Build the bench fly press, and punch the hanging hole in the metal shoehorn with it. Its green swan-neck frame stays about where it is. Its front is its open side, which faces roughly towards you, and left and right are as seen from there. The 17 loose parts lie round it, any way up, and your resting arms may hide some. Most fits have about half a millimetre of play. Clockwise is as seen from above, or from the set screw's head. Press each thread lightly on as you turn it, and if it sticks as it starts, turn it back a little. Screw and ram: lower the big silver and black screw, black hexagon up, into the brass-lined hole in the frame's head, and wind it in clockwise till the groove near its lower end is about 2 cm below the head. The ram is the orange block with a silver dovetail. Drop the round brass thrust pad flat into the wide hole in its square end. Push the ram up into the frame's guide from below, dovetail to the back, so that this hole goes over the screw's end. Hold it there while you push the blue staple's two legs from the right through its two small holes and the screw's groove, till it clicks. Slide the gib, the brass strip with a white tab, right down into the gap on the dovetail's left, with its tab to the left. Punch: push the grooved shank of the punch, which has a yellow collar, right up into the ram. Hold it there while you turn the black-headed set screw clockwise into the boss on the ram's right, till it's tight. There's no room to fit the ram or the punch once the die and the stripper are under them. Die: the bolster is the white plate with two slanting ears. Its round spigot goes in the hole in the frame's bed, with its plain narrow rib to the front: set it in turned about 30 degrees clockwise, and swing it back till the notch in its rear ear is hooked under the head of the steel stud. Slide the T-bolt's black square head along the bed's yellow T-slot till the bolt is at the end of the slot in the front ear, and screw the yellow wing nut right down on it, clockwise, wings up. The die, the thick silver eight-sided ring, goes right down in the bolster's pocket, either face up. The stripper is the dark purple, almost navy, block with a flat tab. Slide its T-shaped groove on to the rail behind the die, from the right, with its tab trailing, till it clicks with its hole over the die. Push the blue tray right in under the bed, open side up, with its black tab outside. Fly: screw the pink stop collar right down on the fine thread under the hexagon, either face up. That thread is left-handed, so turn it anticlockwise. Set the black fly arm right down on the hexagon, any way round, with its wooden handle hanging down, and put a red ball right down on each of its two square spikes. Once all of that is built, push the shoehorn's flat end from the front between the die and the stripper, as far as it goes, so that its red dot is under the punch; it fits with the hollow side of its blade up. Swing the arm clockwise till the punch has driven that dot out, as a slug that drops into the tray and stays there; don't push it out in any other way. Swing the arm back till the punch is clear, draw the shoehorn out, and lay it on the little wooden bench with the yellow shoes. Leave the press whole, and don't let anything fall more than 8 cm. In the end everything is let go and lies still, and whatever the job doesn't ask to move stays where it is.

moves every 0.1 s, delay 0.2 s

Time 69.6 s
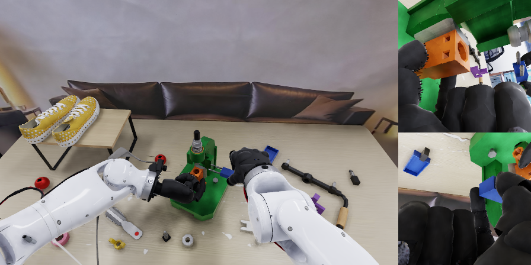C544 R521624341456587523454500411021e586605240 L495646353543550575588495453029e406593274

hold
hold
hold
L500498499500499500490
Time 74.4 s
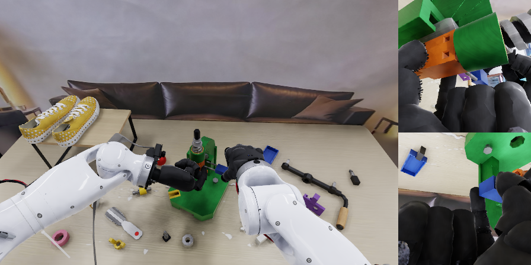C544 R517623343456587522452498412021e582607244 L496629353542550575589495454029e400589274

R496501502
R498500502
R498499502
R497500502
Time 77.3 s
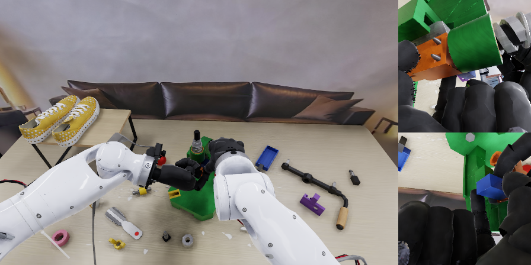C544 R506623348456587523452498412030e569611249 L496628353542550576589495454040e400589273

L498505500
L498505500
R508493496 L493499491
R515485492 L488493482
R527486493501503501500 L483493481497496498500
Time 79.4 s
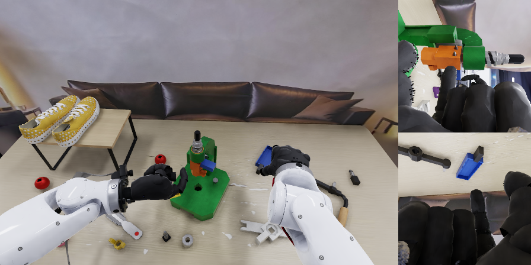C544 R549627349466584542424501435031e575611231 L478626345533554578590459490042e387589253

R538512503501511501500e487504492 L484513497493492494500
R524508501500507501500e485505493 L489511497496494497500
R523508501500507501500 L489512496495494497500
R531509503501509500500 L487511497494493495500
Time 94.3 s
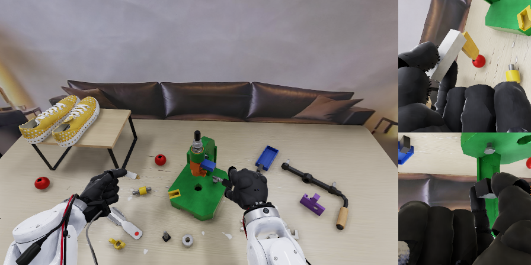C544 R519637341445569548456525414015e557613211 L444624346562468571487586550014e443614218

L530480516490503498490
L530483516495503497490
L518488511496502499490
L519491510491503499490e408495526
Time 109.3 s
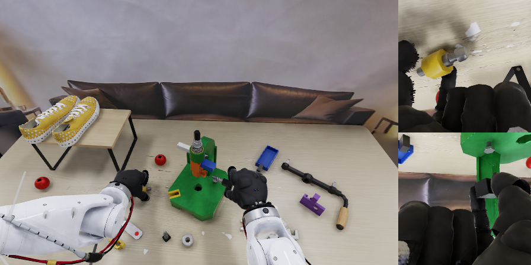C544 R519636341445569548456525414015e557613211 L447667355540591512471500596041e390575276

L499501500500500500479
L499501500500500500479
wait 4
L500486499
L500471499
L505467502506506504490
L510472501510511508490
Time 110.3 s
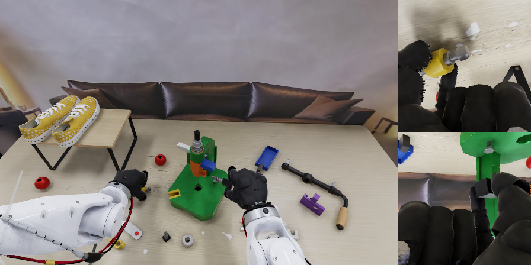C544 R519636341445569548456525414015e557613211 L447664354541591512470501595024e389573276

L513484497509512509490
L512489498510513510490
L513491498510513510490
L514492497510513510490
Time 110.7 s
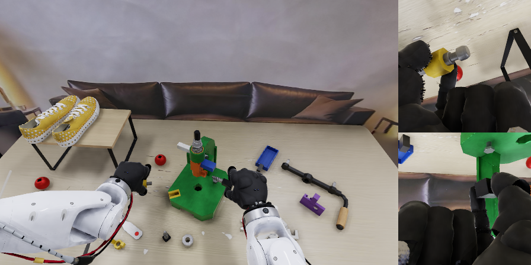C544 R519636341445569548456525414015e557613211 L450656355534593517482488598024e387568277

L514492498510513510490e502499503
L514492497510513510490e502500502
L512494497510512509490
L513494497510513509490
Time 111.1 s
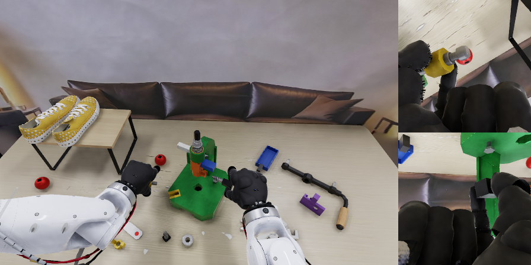C544 R519636341445569548456525414015e557613211 L456652354522594528507470595024e389567279

L512494498510513510490
L512494499510513510490
L512495499510513510490
L511495499511513510490e503500502
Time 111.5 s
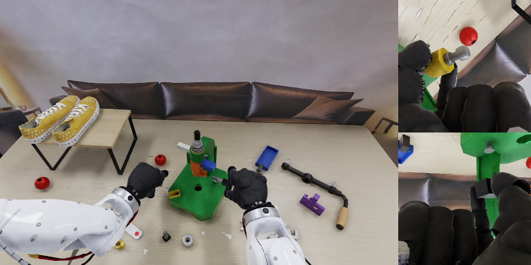C544 R519636341445569548456525414015e557613211 L461650352515591538530459586024e391566281

L511496499510513511490e502502501
L510497499509511510490
L511496500510512510490
L512496499511513510490
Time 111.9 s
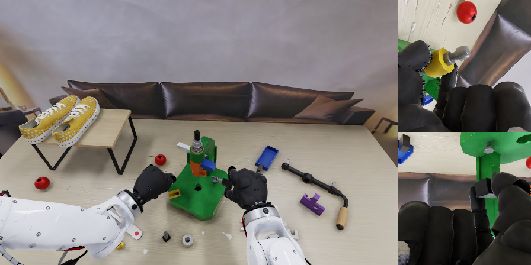C544 R519636341445569548456525414015e557613211 L466648351510587549552454572024e392565284

L511497499511512510490e502502501
L511498499510512510490e500504498
L509499500509511509490
L509498501510512510490
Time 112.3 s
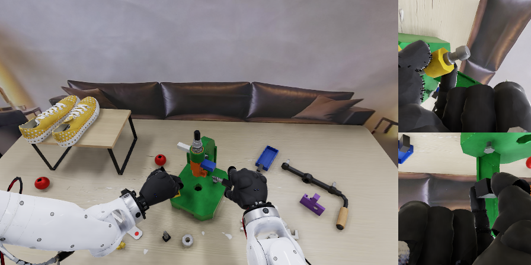C544 R519636341445569548456525414015e557613211 L471647350508579560571453552024e395564286

L512499500511513510490
L511499500511513510490e502503500
L511499499510513510490e499504498
L509499501510511509490
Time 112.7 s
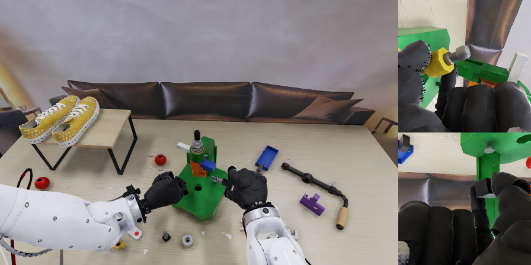C544 R519636341445569548456525414015e557613211 L475647350509572569584457534024e397564288

L510499501510511510490
L512500500510512510490
L512500500511513510490e504501503
L511502500511513510490e504502502
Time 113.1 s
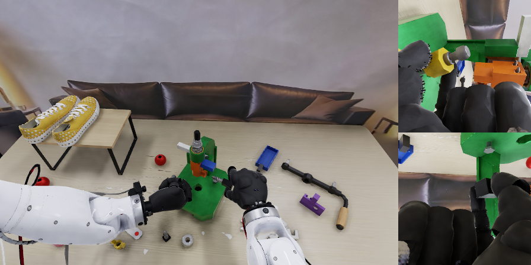C544 R519636341445569548456525414015e557613211 L480648349512563577594468512024e399564289

L511501501510511509490
L512501500510512510490
L513501501510513510490
L512501502510513510490
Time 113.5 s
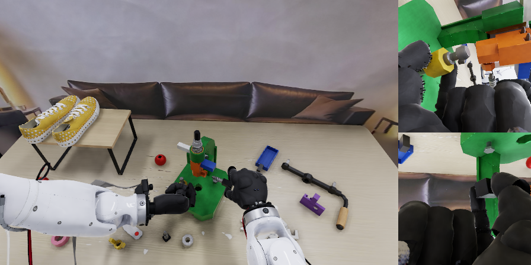C544 R519636341445569548456525414015e557613211 L486649348520551583598484487024e402564291

L513500506507508507490e509501505
L513499510504504503490e508504503
L512498510502502501490
L508498506
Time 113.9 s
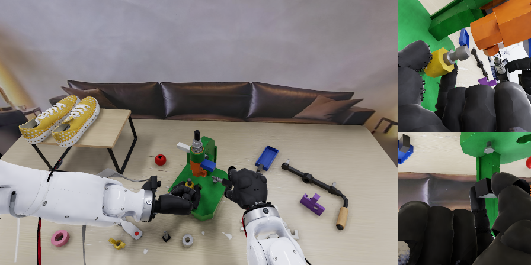C544 R519636341445569548456525414015e557613211 L490650349526545586596498471024e406563294

L506498506
L506498506
L507498506
L507499506
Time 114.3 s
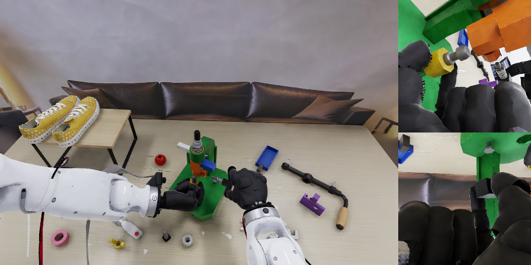C544 R519636341445569548456525414015e557613211 L493650352527544586595500470024e409564295

L507499506
L506498505
L504498503
L502498502
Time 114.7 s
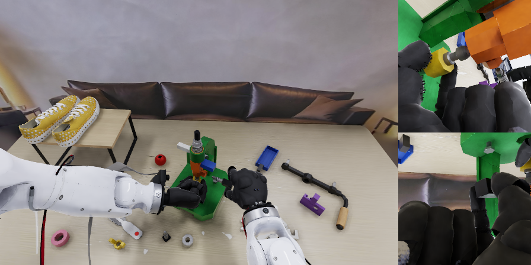C544 R519636341445569548456525414015e557613211 L495650353527544586595500470024e411565295

hold
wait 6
L500498500501500500490
L500496499502500500490
L499496500
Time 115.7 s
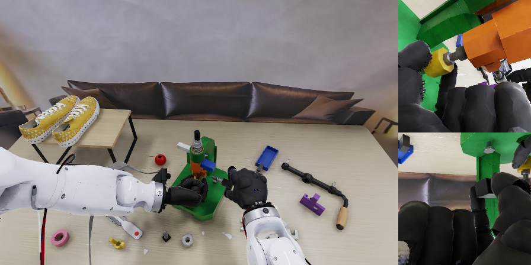C544 R519636341445569548456525414015e557613211 L496650354527544586595500470024e411565295

L498497500
L498497500
L498496500
L498494501
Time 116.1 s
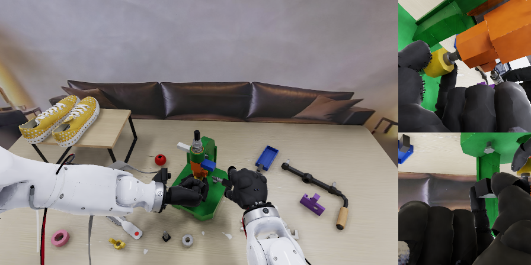C544 R519636341445569548456525414015e557613211 L496648354527542586595500470024e411564296

L499492501
L499493501
L499493501
L499492500
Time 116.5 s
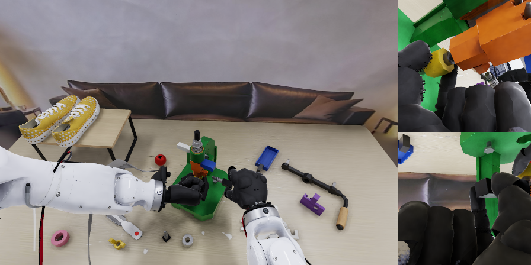C544 R519636341445569548456525414015e557613211 L496646354527542586595500470024e410562296

L499493500
L499494501
L499494501
L499494501
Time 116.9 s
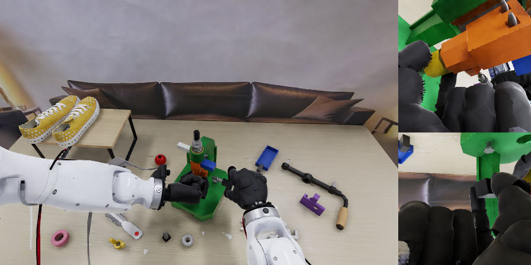C544 R519636341445569548456525414015e557613211 L496644354527542586595500470024e409561296

L499495501
L499495501
L499494501
L499494501
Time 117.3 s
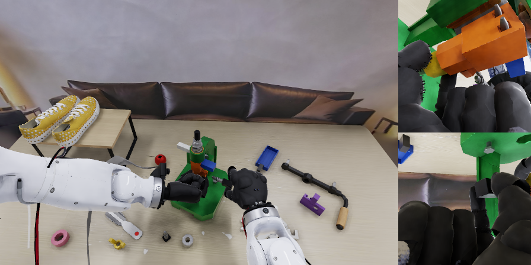C544 R519636341445569548456525414015e557613211 L496642354527543586595500470024e408560296

L499494501
L500495501
L500500500500500500490
hold
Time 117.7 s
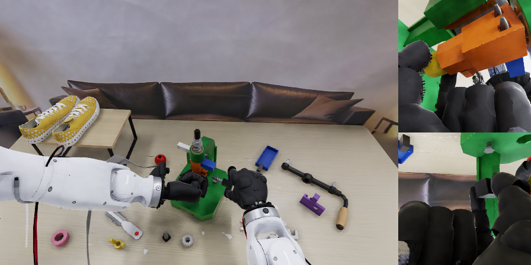C544 R519636341445569548456525414015e557613211 L496642354527543586595501470024e407559296

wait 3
R498499502496500502490
R496498504492499505490
R497495505495499504490
R498495505495499504490
R496497505492498505490
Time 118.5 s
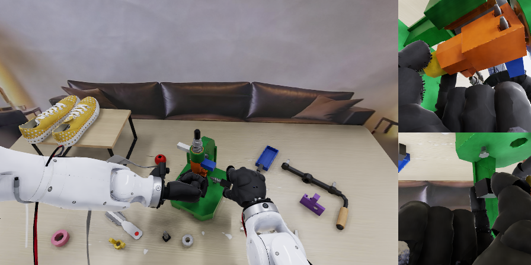C544 R517637342442570542456517412015e556613213 L496642354527543586595501470024e407559296

R498495505495499503490
R498495505
R496498503499500501490
R496499503
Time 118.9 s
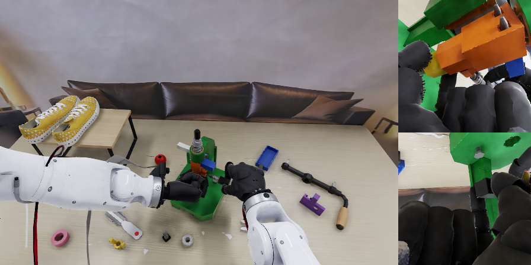C544 R516636343438570536457508410015e555614216 L496642354527543586595501470024e408559296

R496500502
R496501502
R496501502
R495501502
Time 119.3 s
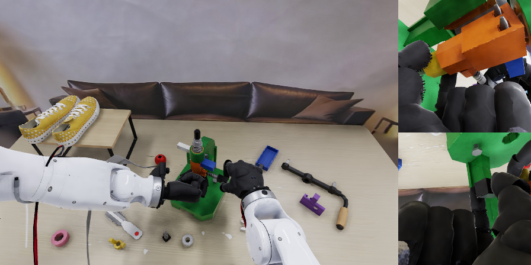C544 R515635344438570535457507410015e555614217 L496642354527543586595501470024e408559296

R493500503
R494500502
R494500502
R500500500
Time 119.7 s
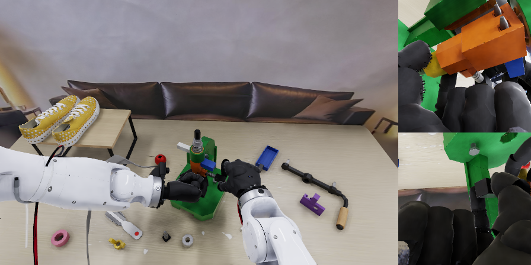C544 R514636345438570535456507410015e554615218 L496642354527543586595501470024e408559296

R500500500500500500490
hold
hold
R498500499500499501490
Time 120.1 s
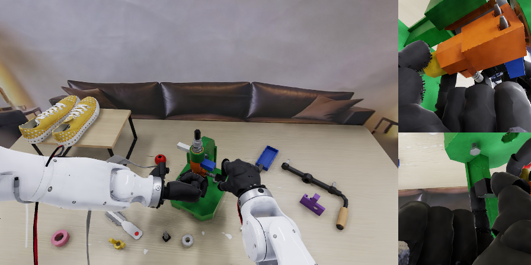C544 R514636345438570535456507410015e554615218 L496642354527543586595501470024e408559296

R497501499500497502490
R498502498501498502490
R498502499501500502490
R499502498500502501490
R499501498
R498499498499502499490
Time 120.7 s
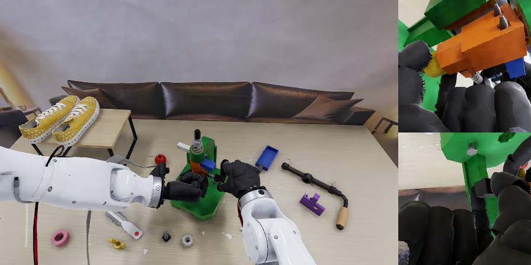C544 R513636345436568536457507410015e554615218 L496642354527543586595501470024e408559296

R498497499499501498490
R498496499499500498490
R498496500499499498490
R499497501500498498490
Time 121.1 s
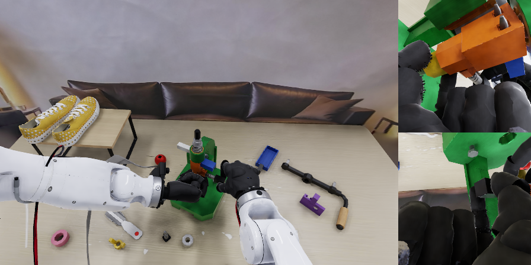C544 R513636344438570536455506411015e553615217 L496642354527543586595501470024e408559296

R499497502500497499490
R499498503500497500490
R500499503500497501490
R500501502501497501490
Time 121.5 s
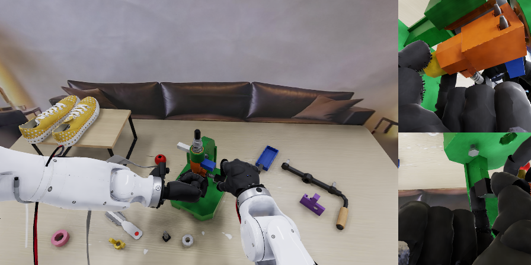C544 R513635345439572534456506410015e553615218 L496642354527543586595501470024e408559296

R500501502502498502490
R500501500501500502490
R500502499500502501490
R499501499
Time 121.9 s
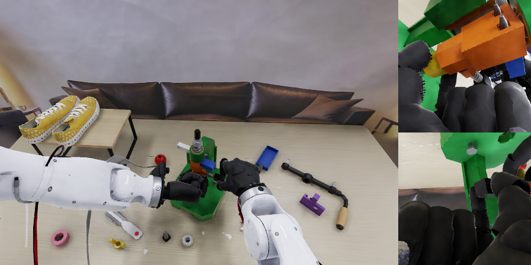C544 R513636346437570533460506409015e554615219 L496642354527543586595501470024e408559296

R498499499500501500490
hold
hold
hold
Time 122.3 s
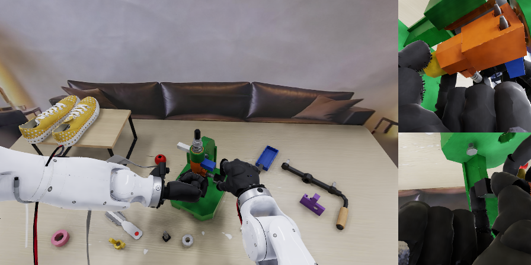C544 R513636345437570534458506410015e554615219 L496642354527543586595501470024e408559296

hold
R498500500
R497500500
R496500501
R496500501
R495500501
R495500501
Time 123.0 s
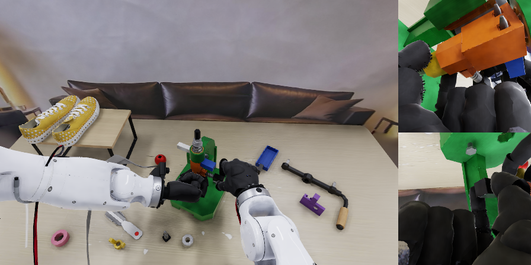C544 R512636346437570535457506410015e553615219 L496642354527543586595501470024e408559296

R495500502
R495500502
R495500501
R495500501500500499490
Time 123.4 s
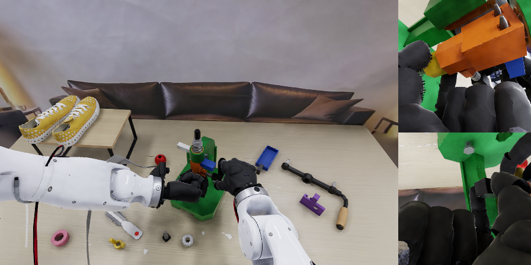C544 R511636346437570535457506410015e553615219 L496642354527543586595501470024e408559296

R495500501
R500500500
R500500500500500500490
hold
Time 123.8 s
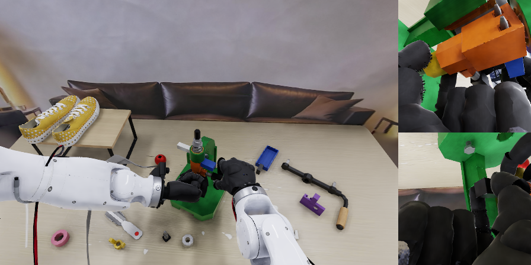C544 R511636346439571535456507410015e552615220 L496642354527543586595501470024e408559296

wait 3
R499500500493500504490
R499500501486500507490
R500499502484499508490
R500499502484499509490
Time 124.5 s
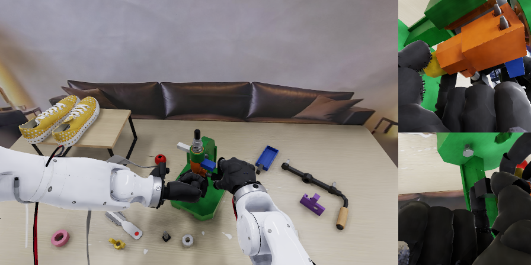C544 R511636346436571530456499410015e551615221 L496642354527543586595501470024e408559296

R500499502483500509490
R499499502483500509490
R499499502484500509490
R499499502484499509490
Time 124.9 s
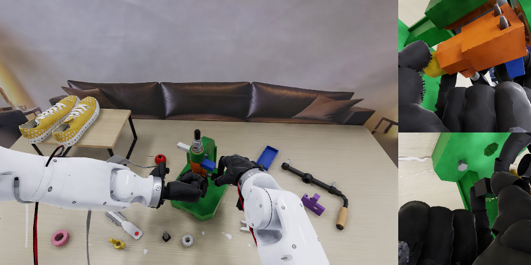C544 R511636346429569515458475413015e549616228 L496642354527543586595501470024e408559296

R499499502484499509490
R499499503484500509490
R499499503483500509490
R499499503483500509490
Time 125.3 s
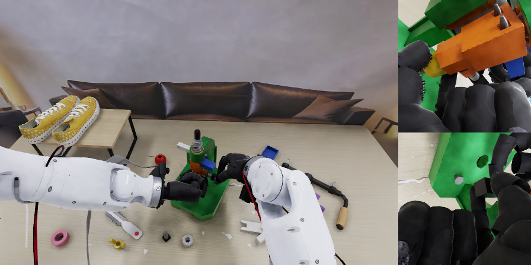C544 R511636346420560497464447423015e548616239 L496642354527543586595501470024e407559296

R499499503483500509490
R499499503484500509490
R499499503484500509490
R501500502483500509490
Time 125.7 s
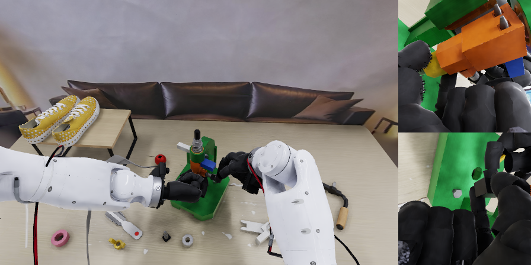C544 R511636347414548485470428437015e547614249 L496642354527543586595501470024e407559296

R501500502483500509490e513490525
R501500502483500509490e516490524
R501500502483499508490
R501500502483499509490
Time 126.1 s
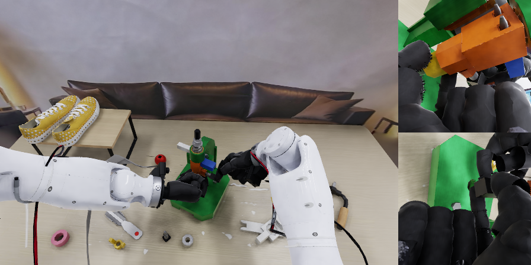C544 R510636347408529474483410460015e550610260 L496642354527543586595501470024e407559296

R501500502483500509490
R501500502483500509490e514486521
R501500502483500509490e517484521
R501500502483500508490
